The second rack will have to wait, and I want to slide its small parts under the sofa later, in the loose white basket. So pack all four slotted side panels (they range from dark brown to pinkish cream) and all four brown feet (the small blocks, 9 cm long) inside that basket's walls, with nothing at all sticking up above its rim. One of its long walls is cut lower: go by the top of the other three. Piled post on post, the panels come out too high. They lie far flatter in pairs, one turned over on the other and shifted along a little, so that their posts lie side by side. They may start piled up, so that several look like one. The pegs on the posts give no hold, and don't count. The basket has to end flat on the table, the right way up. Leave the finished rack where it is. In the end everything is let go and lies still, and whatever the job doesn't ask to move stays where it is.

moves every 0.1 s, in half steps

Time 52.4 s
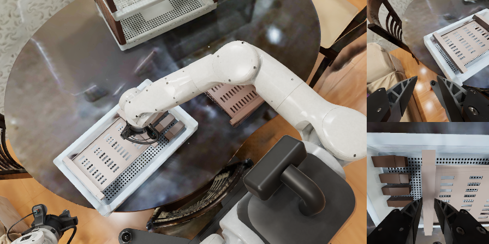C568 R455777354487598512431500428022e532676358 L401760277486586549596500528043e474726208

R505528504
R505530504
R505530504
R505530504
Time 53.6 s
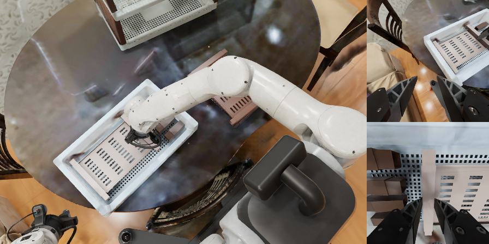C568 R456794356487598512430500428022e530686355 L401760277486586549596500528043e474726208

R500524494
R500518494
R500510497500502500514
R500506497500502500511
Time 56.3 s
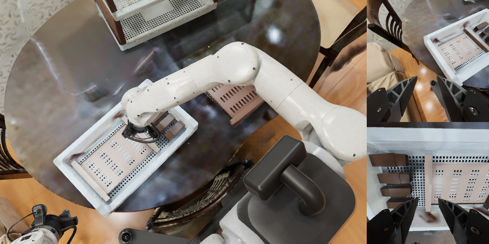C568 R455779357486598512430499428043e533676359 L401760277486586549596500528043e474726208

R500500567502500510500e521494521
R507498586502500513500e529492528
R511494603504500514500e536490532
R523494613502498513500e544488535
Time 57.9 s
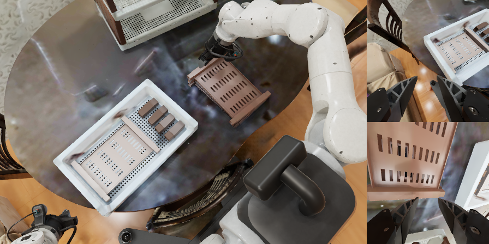C568 R518776421464593489440468427043e580668380 L401760277486586549596500528043e474726208

R640498500476508500500e574500501
R631498492477510499500e569500497
R616496482477510502500e562500496
R601496479480510501500e553502493
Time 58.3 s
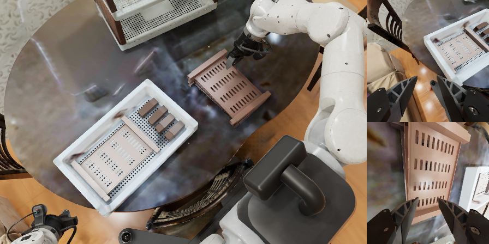C568 R543776419464590476436457436043e593668379 L401760277486586549596500528043e474726208

R585496479482508500500e546504493
R564496479483506501500e535506493
R550498485489506501500e525504495
R530502489494504500500e517502496
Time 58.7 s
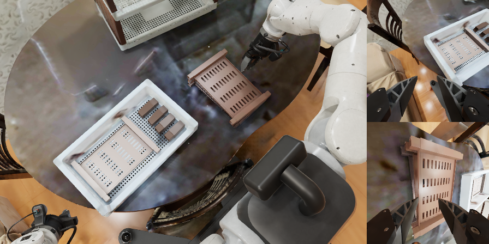C568 R555776415462587469434451444043e599669378 L401760277486586549596500528043e474726208

R510500495e507500498
hold
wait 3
R503508503497500503492
R505518510495500506492
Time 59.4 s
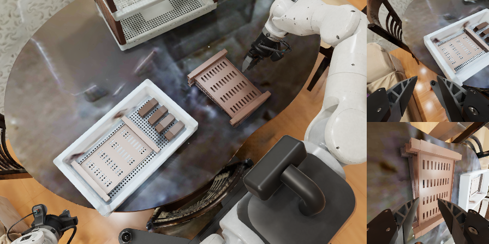C568 R555776415459585467435448445038e599670378 L401760277486586549596500528043e474726208

R509528511495500503500
R510532506496500502500
R506530502496500502500
R503530500496500502500
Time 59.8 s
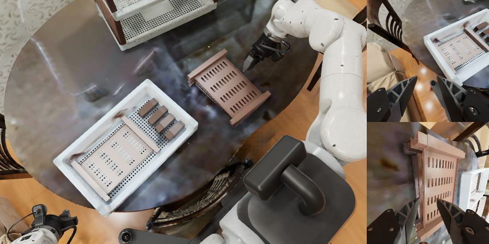C568 R556780417456583465436444447036e595677379 L401760277486586549596500528043e474726208

R497530495
R495530490
R491528489
R489526491
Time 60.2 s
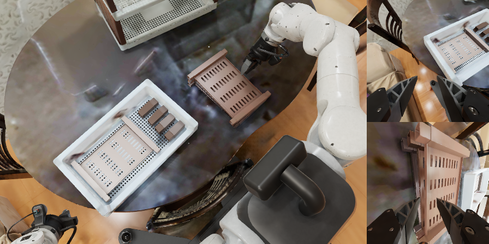C568 R555785416456583465436444447036e592681379 L401760277486586549596500528043e474726208

R489526488
R489526488
R486520485
R486514485
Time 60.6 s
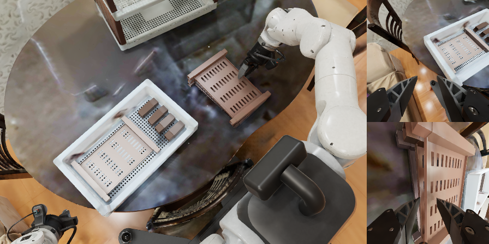C568 R553789414457583465436444447035e591683379 L401760277486586549596500528043e474726208

R486506488495498506500
R488500492489500512500
R495508493492500506500
R498512490
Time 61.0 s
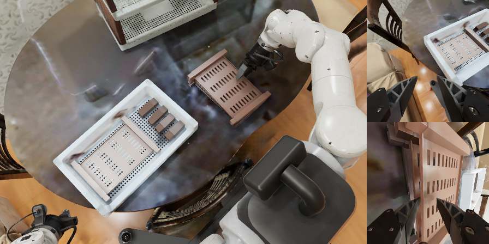C568 R551789413452579461439438450036e589687379 L401760277486586549596500528043e474726208

R494506492500498500464
R495504496500500500464
R498502499501500498475
R503502500501500498475
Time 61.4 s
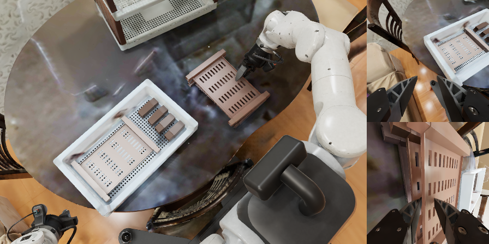C568 R549790412452578461440438450025e589687379 L401760277486586549596500528043e474726208

R503498500501500498475
R504494501
R503484500497500500490
R503480500
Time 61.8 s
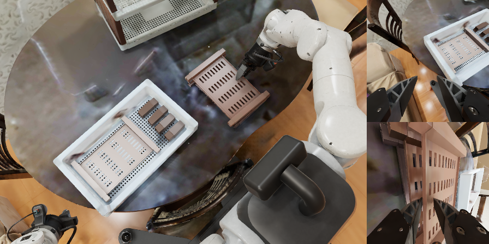C568 R549787412452578460440437450021e590685379 L401760277486586549596500528043e474726208

R501476498495500506478
R498472499492500509479
R501476498492500509482
R501478496492500509485
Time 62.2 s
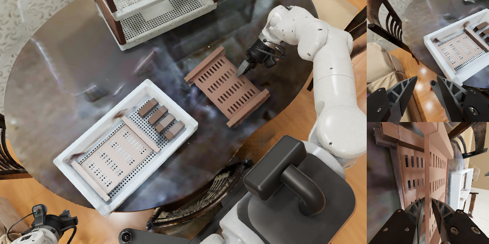C568 R548781411446572456445430454013e591685379 L401760277486586549596500528043e474726208

R498478493492500509486
R495476493492500509488
R495476493492500509489
R495478493492500509491
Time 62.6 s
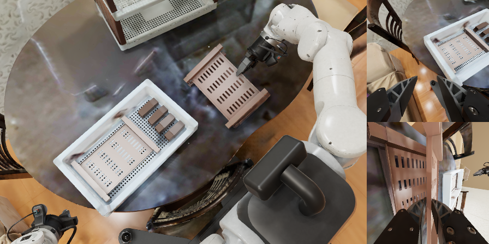C568 R547777410442565452450424458008e591686379 L401760277486586549596500528043e474726208

R494478492492500509492
R491478492493500508493
R489478491495500506494
R488476489496500505495
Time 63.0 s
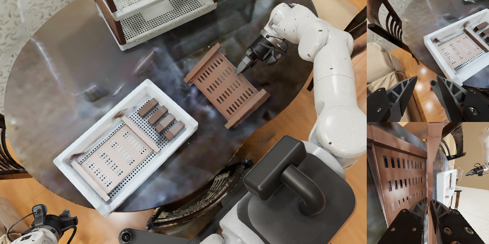C568 R545772408438559449455420462004e591686379 L401760277486586549596500528043e474726208

R488474492
R491474495
R490468496
R493466499e528472498
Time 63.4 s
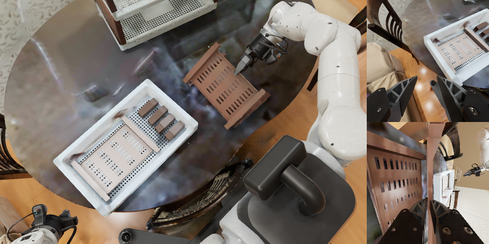C568 R543767405439559448455419462003e594680379 L401760277486586549596500528043e474726208

R493466502e527476497
R496464505
R497466503
R497466503
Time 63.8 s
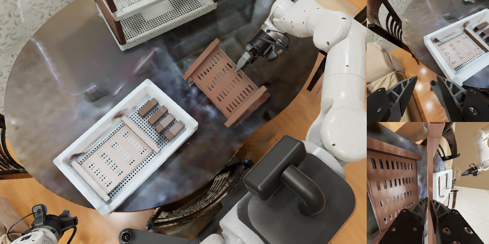C568 R543761405438559448455419462003e598675378 L401760277486586549596500528043e474726208

R497466503
R497466503
R497466503
R497466503
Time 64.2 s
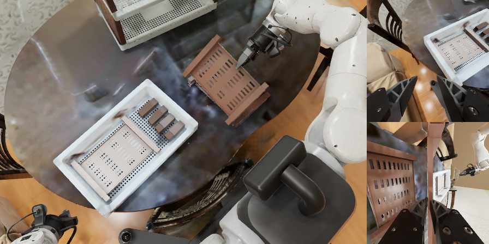C568 R543756406438559448455419463003e601672378 L401760277486586549596500528043e474726208

R497466503
R496466502
R497466500
R499466502
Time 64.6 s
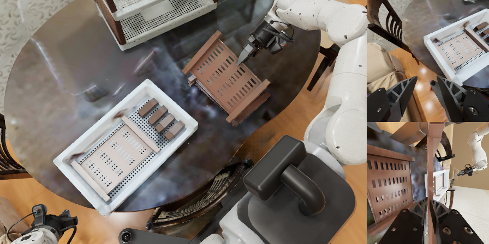C568 R543750406438559448455419462003e603668377 L401760277486586549596500528043e474726208

R497466503e501472496
R496464502e497470497
R492462501
R490460502
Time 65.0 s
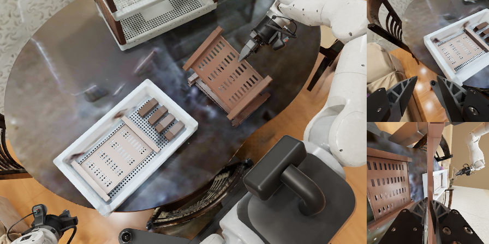C568 R543744406438559448455419463003e604664376 L401760277486586549596500528043e474726208

R494476500
R497488500
hold
hold
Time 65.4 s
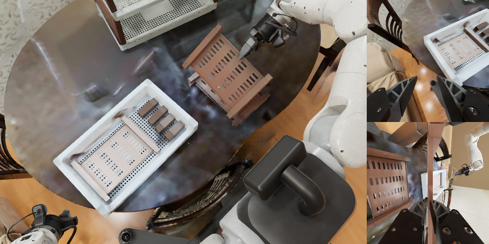C568 R543742406438559448455419462003e604662376 L401760277486586549596500528043e474726208

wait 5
R494500500503498497497e496498502
R477502502508492494497e483490504
R453498502516484490497e462482507
R429498499523474486497e440472508
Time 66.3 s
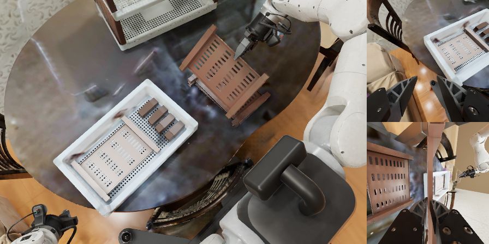C568 R538743406445566449453425453003e600660376 L401760277486586549596500528043e474726208

R408494496530466484497e421464508
R390496492538460480497e405460502
R374496483545456478497e393454495
R358490472550450480497e380452483
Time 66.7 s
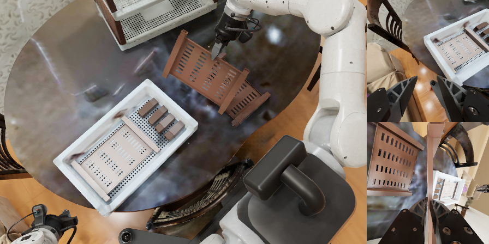C568 R517743406468586460461449423003e582653376 L401760277486586549596500528043e474726208

R347488459554446481497e371454472
R338488446557444483497e365458457
R333488426557442486497e364464443
R332488407559440487497e366470428
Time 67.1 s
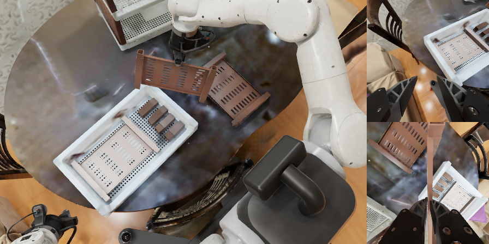C568 R486741396489599491491490401003e557645368 L401760277486586549596500528043e474726208

R335490388558438492497e371478417
R345494370555440495497e382484407
R358500358552442498497e394492400
R375504346547444501497e406498397
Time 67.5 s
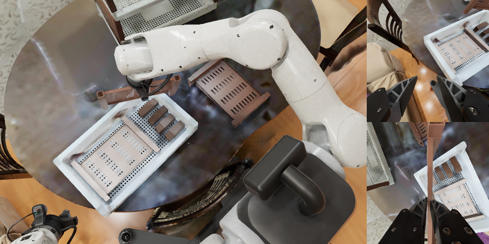C568 R456739373487596525529528408003e536642351 L401760277486586549596500528043e474726208

R394506341543446503497e424502399
R414508349536452505497e438506406
R434512360529458504497e452510415
R452512381523466504497e463510430
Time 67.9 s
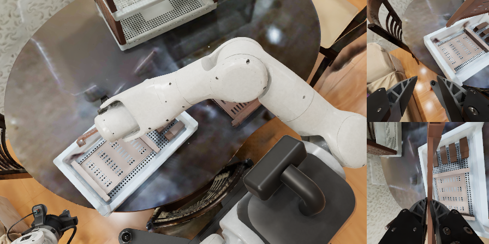C568 R440740346474587541552549430003e524643334 L401760277486586549596500528043e474726208

R468510409517474504497e475508446
R485508444510484501497e486506467
R494504473503494500497e495502485
R497500492
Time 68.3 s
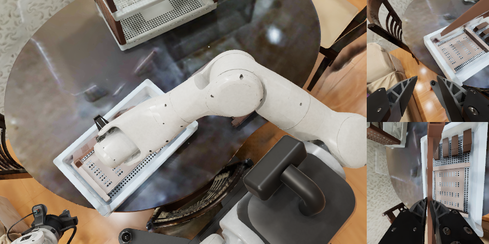C568 R437741336470585543558553438003e521644328 L401760277486586549596500528043e474726208

R497498497
R496498499
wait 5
R500512500
R500522500
